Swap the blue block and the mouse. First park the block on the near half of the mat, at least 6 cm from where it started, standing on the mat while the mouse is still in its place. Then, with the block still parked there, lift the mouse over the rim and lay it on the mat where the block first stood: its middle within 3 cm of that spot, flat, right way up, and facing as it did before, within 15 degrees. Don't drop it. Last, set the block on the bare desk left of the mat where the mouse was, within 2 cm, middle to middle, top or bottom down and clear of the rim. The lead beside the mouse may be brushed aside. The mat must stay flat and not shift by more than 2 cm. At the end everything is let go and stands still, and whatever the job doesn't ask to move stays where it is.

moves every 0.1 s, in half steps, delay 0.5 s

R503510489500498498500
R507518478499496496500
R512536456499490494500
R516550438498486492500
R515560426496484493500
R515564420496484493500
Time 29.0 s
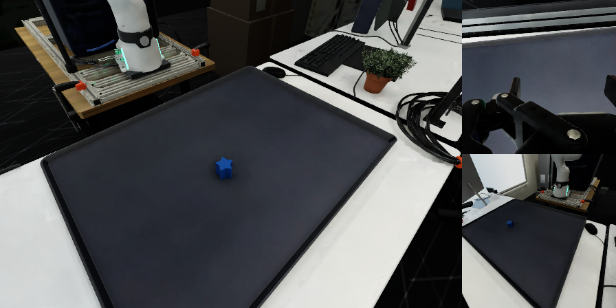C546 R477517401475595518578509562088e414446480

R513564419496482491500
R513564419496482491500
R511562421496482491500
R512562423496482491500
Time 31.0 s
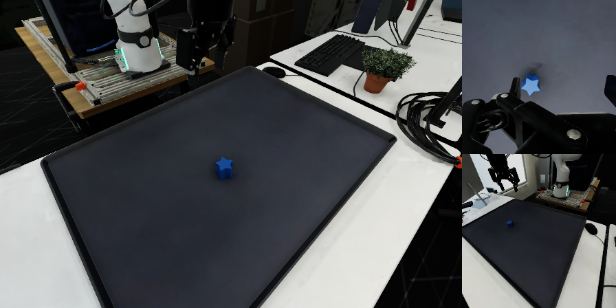C546 R489563359491600503553502585088e433453452

R516556457498488492500
R515552461501492494500
R516546465501496494500
R517544467501498494500
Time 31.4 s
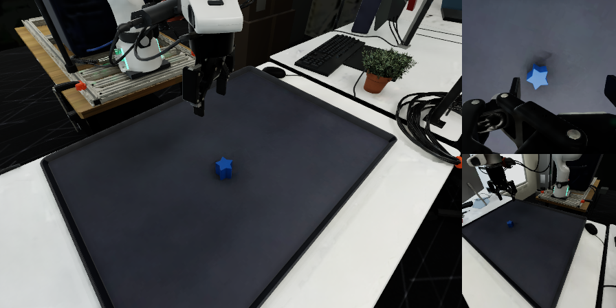C546 R491576351496600501546501589088e437458443

R514534472
R513530476
R513526478
R511524479
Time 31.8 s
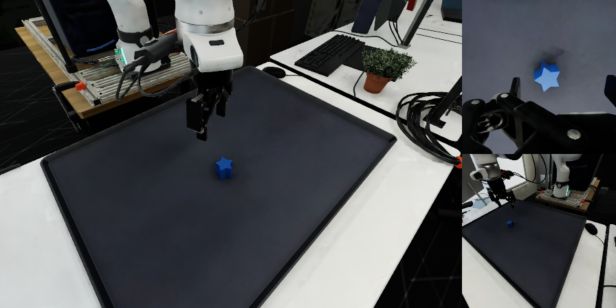C546 R492585347498600500542501591088e440462438

R510522481
R510520481
R510518481
R510518483
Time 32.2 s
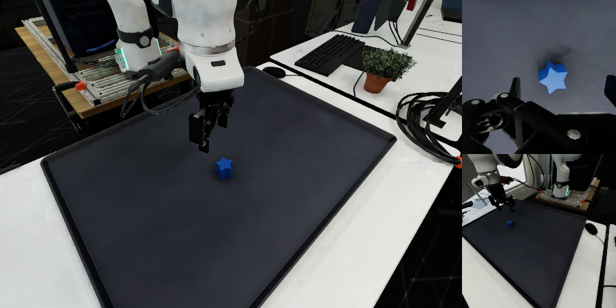C546 R493591344498600501542500591088e442465434

R510518483
R509512485
R509506485
R507500486
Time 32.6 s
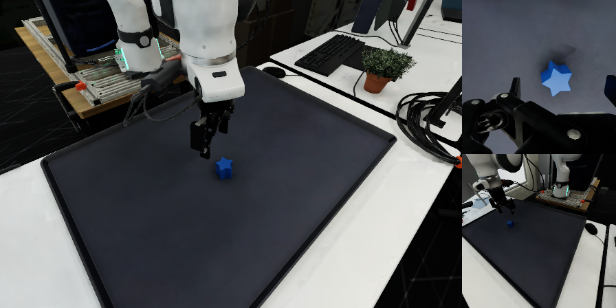C546 R493594343498600501542500591088e443467432

R507498488
R507498488
R508498490
R506500490
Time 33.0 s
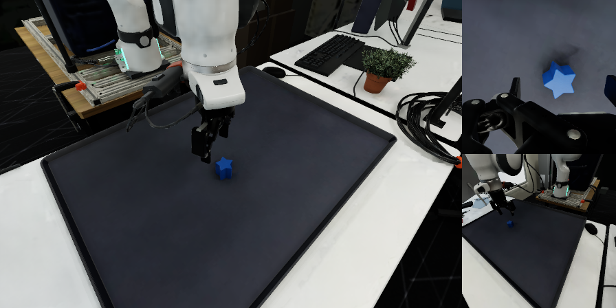C546 R493597343498600501542500591088e444468431

R504500493
R501502496
hold
hold
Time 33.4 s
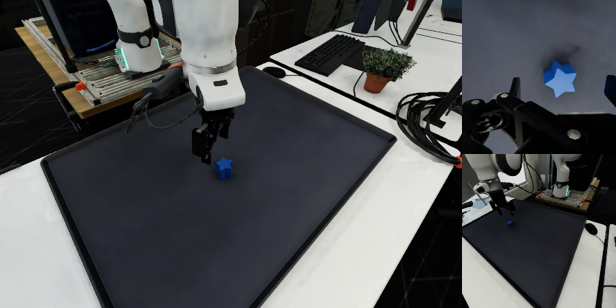C546 R494596342499600501542500591088e444469431

hold
hold
hold
R513514501498498500485
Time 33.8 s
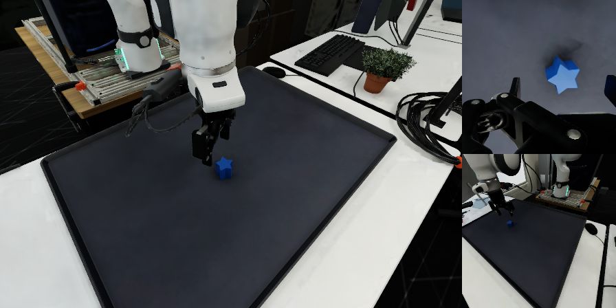C546 R494597341501600501541499591088e443469430

R525530500498498500485
R527546502500496502487
R523552501
R516550498
R511534495
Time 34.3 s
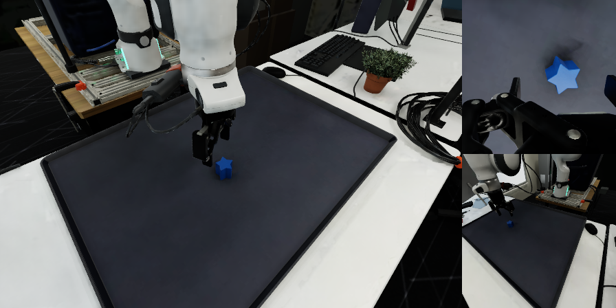C546 R494597341501600501541499591087e444470430

R507526496499498502500
R503520497
R502518500
R502520500
